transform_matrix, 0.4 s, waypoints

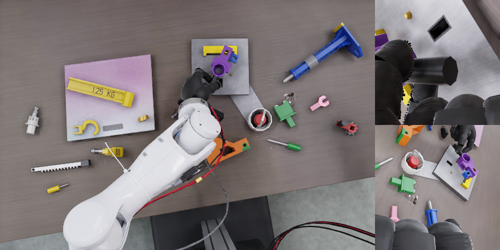R 388 -448 379, 38 92 -6, -3 7 100, 80, tips -23 -95 202, -13 -197 200, -3 -123 118, 10 -123 107, 24 -120 99. L 546 -56 71, 36 -83 -43, 46 56 -69, 15, tips -17 129 193, -18 152 192, -27 122 116, -12 121 111, 6 120 104. Camera 347 50 1167, 8 -1 -100, -16 -99 0
right matrix: -0.926 -0.034 0.376 0.388 0.373 0.073 0.925 -0.448 -0.059 0.997 -0.055 0.379; gripper: 0.080; thumb: -0.023 -0.095 0.202; index: -0.013 -0.197 0.200; middle: -0.003 -0.123 0.118; ring: 0.010 -0.123 0.107; little: 0.024 -0.120 0.099
left matrix: -0.812 0.461 0.357 0.546 -0.045 0.561 -0.827 -0.056 -0.581 -0.688 -0.435 0.071; gripper: 0.015; thumb: -0.017 0.129 0.193; index: -0.018 0.152 0.192; middle: -0.027 0.122 0.116; ring: -0.012 0.121 0.111; little: 0.006 0.120 0.104

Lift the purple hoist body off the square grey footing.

right matrix: -0.926 -0.034 0.376 0.388 0.372 0.075 0.925 -0.448 -0.060 0.997 -0.056 0.379; gripper: 0.079
left matrix: -0.808 0.467 0.360 0.549 -0.047 0.557 -0.829 -0.056 -0.587 -0.687 -0.429 0.079; gripper: 0.000
